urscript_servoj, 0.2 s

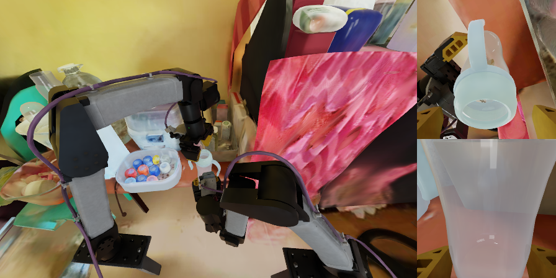R joints 74 136 43 81 59 10, 249 48 26, 96 25 -11, 25 -97 1, 54. L joints -40 109 104 -82 8 -109, 268 60 174, -6 -13 -99, 93 -35 -1, 70. Camera -80 -5 558, 73 8 -68, 8 -100 -3
servoj([1.2920, 2.3792, 0.7558, 1.4057, 1.0366, 0.1740]) # right
rq_move(106) # right
servoj([-0.6901, 1.9034, 1.8101, -1.4350, 0.1375, -1.8985]) # left
rq_move(63) # left

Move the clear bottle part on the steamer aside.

rq_move(130) # right
servoj([-0.6377, 1.8032, 1.8224, -1.5343, 0.0806, -1.7464]) # left
rq_move(62) # left
